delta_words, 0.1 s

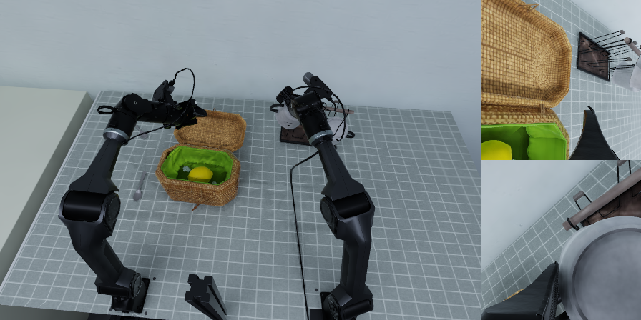R 184 655 619, 10 75 65, 71 40 -57, 90. L -128 642 574, 66 61 43, 69 -73 -2, 42. Camera 911, 0 84 54, 100 -1 0

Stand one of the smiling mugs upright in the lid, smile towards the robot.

R left 21 up 2 near 17 tipnear 4 cw 1 tipleft 17 close 41 L right 23 down 11 near 3 tipnear 10 ccw 1 tipright 15 open 1
